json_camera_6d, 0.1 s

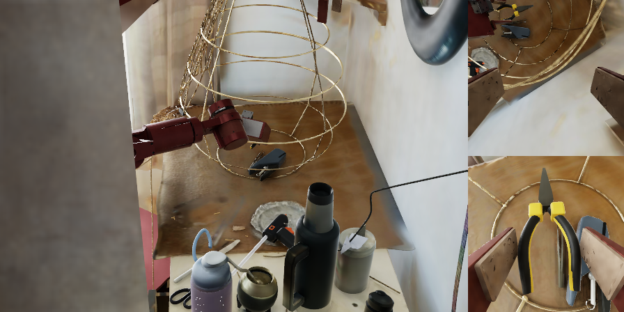R 38 -49 1838, 24 20 95, 93 23 -28, 51. L 232 -351 1707, -2 83 56, 52 -47 72, 74. Camera 1084, 0 -82 -57
{"right": {"position": [0.038, -0.049, 1.838], "rotation": [0.278, -0.951, 0.133, 0.931, 0.233, -0.281], "gripper": 0.051}, "left": {"position": [0.232, -0.351, 1.707], "rotation": [-0.856, -0.301, 0.419, 0.516, -0.472, 0.715], "gripper": 0.074}}

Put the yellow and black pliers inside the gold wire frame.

{"right": {"position": [0.033, -0.041, 1.845], "rotation": [0.286, -0.944, 0.166, 0.930, 0.232, -0.284], "gripper": 0.010}, "left": {"position": [0.232, -0.351, 1.707], "rotation": [-0.857, -0.302, 0.419, 0.516, -0.472, 0.715], "gripper": 0.074}}
